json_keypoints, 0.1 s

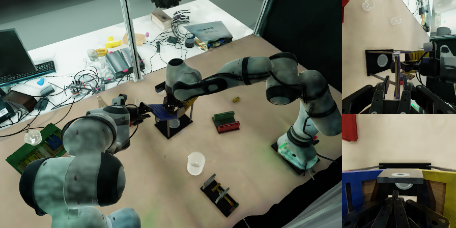R 487 -3 146, -1 9 -100, 18 -98 -9, 0. L 462 148 257, 15 -80 -57, 10 -57 82, 35. Camera -189 381 1154, 52 -29 -80, -49 -87 0
{"right": {"points": [488.4, -12.8, 265.4, 485.1, 7.3, 146.7, 488.6, -12.3, 145.0]}, "left": {"points": [443.6, 244.8, 326.1, 464.6, 132.8, 279.6, 459.1, 163.7, 234.9]}}

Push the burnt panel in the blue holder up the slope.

{"right": {"points": [486.9, -1.7, 279.2, 482.4, 22.3, 161.3, 485.9, 2.8, 158.8]}, "left": {"points": [443.6, 244.8, 326.1, 464.6, 133.0, 279.3, 459.1, 163.5, 235.1]}}
